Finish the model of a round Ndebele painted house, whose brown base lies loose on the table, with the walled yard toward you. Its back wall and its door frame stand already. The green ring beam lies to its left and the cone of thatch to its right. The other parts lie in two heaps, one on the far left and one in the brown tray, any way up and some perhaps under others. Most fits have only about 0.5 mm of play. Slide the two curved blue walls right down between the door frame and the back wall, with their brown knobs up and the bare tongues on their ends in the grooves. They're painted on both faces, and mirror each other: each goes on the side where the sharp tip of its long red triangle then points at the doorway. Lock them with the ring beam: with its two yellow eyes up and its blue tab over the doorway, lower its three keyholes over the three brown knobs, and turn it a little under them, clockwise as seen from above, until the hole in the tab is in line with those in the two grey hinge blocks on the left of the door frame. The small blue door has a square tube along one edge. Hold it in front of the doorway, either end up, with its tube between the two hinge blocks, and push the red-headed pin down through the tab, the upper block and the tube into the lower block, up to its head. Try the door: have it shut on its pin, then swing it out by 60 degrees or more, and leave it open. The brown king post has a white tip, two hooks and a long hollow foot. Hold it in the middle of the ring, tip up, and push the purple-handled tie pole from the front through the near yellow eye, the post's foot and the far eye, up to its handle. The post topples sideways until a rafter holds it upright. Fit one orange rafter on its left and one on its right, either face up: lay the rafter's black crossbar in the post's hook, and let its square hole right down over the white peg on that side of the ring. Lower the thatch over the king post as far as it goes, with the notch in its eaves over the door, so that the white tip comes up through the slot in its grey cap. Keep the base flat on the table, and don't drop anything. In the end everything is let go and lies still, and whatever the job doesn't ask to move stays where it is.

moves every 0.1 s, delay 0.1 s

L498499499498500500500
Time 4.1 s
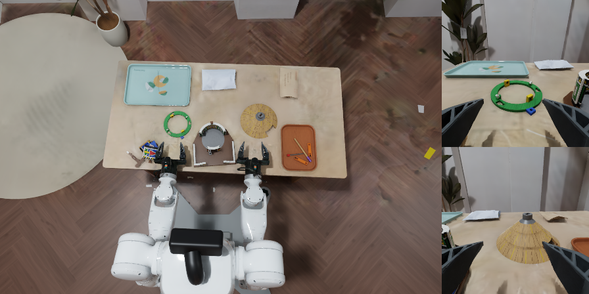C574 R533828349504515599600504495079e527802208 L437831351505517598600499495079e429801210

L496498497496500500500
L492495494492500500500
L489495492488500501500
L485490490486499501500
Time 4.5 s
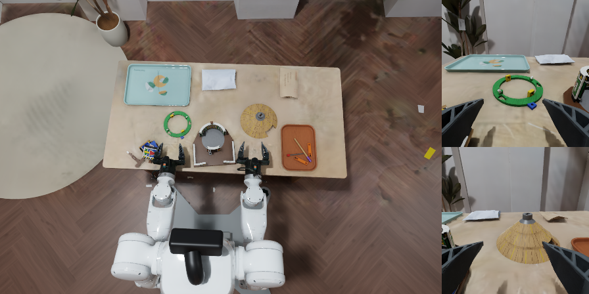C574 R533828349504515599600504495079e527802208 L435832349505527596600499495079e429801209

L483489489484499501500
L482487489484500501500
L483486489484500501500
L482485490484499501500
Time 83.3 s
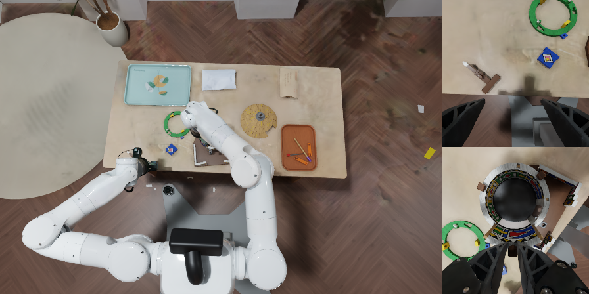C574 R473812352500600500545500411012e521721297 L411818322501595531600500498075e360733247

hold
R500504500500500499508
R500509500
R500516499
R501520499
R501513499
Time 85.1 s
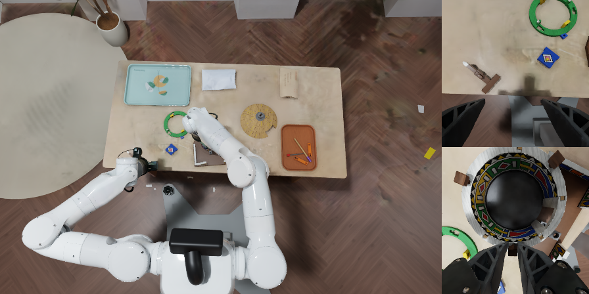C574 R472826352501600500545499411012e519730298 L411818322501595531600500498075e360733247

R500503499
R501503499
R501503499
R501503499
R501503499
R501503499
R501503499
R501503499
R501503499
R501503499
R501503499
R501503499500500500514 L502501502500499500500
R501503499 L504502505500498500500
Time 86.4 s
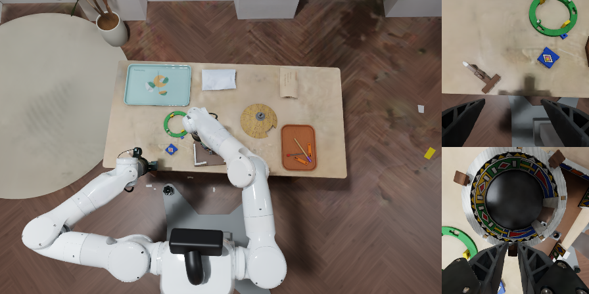C574 R472826352501600500545500411014e519730298 L411818322501595531600499499075e360733248

R501502498 L507503509500497501500
R501499501500500500495 L509504512500496501500
R501495501 L513506516499495500493
R501491501 L515508519499494500493
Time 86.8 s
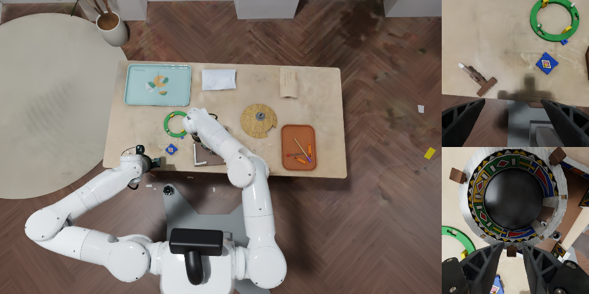C574 R473827352501600500546499411020e520729298 L415820326499595531600499506073e363731256

R501486500502501500506 L517508524500493501489
R502482499503501501506 L519509525499492501492
R507482499507501501506 L521509526499491500489
R511483499510502500500 L521509527500491500492
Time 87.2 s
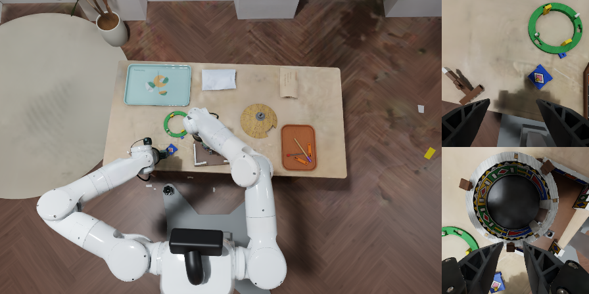C574 R475821352501600506543505410026e525723298 L422824336495596529598499519059e371731271

R516487495513502500500 L520509527500491500488
R518490495516502501500 L521509527499491500492
R521492493516502500506 L521509527499491501489e526513528
R520493492516502500506 L521508527500492501492e527515525
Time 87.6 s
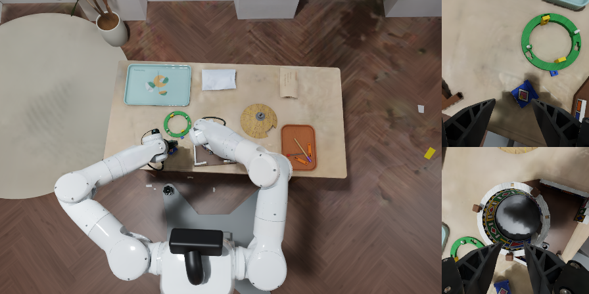C574 R482817352502597525540522411029e536715296 L429827345492596527595499531046e379732282

R520493492516502501507 L523510525499491499490
R522494492515502502500 L522509526499491499494
R523495492515502502505 L522509526500491500494
R524496492516502502500 L522509526500491500500
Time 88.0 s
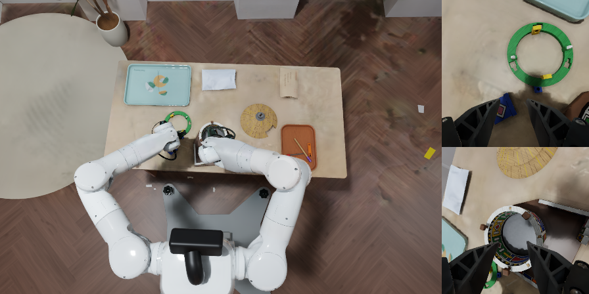C574 R493814351503586551535547419038e552714292 L438831356488596525589499545034e393739292

R525497490516502502506e530508491 L521509523499491500500e531520515
R526498490515503503505e529510489 L518507522499492500500e529521511
R532499490515503503508 L517507517499494499500
R535500489514503503505 L514505514500495500500
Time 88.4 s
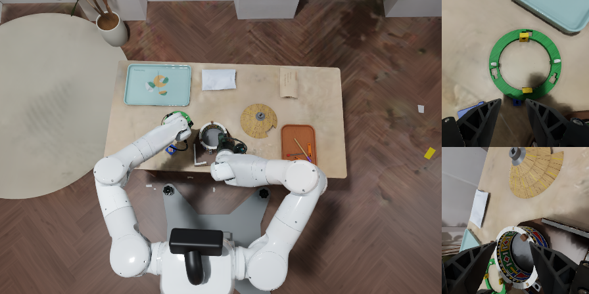C574 R504811349502570572530568433046e564717288 L445834365486596522583499555032e403744297

R536501488511503503508e523503486 L509504509500497500500
R536499490510503504506 L508502505500498500500
R528500493508503503500 L506501503
R528502492506503503506e514500488 L505500501e503508499
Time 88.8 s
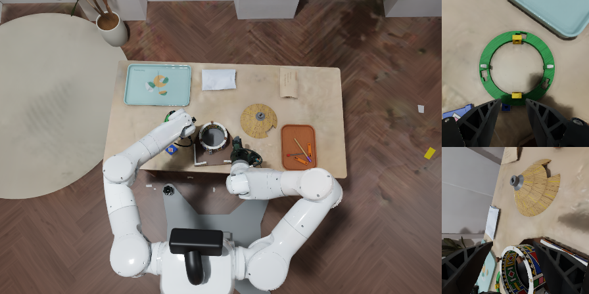C574 R516811346502558581524578443054e574720282 L447835368485596522581500558032e408746299

R530500492506503504505e513495487 L503500500e501508498
R528500494504503502505 L504501499
R519501496503502502500
R508499499502508513500
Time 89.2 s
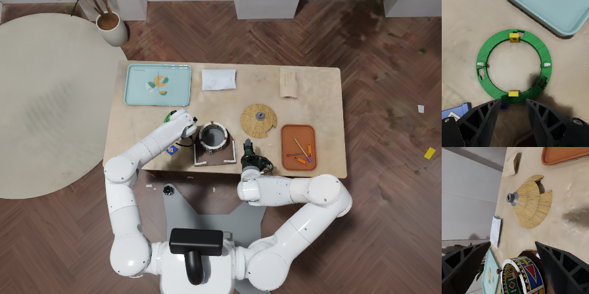C574 R527811343502551586518584449061e581722276 L448835368485596522581500559032e409748299

R504500499500515525500e514515488
R499499499501521535500e516522485
R499498500502524540500
R499500499501525542500
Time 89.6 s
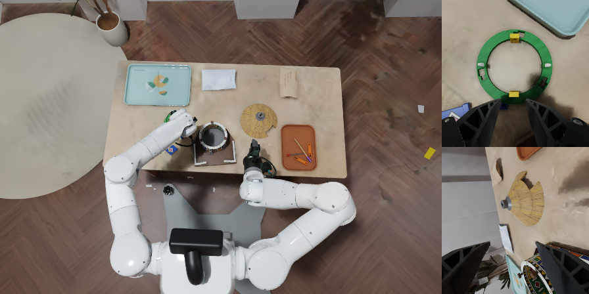C574 R528811343503551586472583451061e586727271 L448835368485596522581500558032e409748299

R499500500501525542500
R499499501501525542500
R500499501501525541500
R500499501501525541500
